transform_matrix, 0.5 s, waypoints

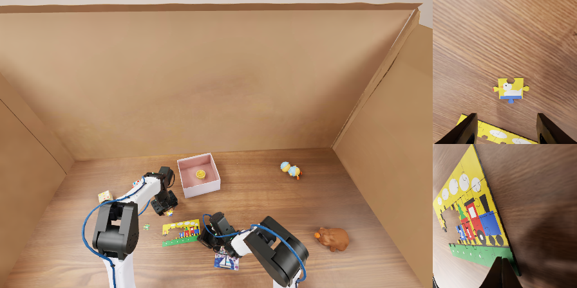R 259 32 14, 26 68 -68, -27 -63 -73, 2. L 379 178 46, -2 0 -100, 56 -83 -1, 45. Camera -47 -32 909, 70 -3 -72, -6 -100 -1
right matrix: 0.926 -0.271 0.264 0.259 -0.378 -0.626 0.682 0.032 -0.019 -0.731 -0.682 0.014; gripper: 0.002
left matrix: 0.831 0.556 -0.016 0.379 0.556 -0.831 0.000 0.178 -0.013 -0.009 -1.000 0.046; gripper: 0.045

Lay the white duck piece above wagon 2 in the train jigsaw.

right matrix: 0.923 -0.279 0.264 0.258 -0.384 -0.637 0.669 0.030 -0.019 -0.719 -0.695 0.010; gripper: 0.003
left matrix: 0.810 0.587 -0.016 0.385 0.587 -0.810 0.005 0.179 -0.010 -0.013 -1.000 0.034; gripper: 0.046
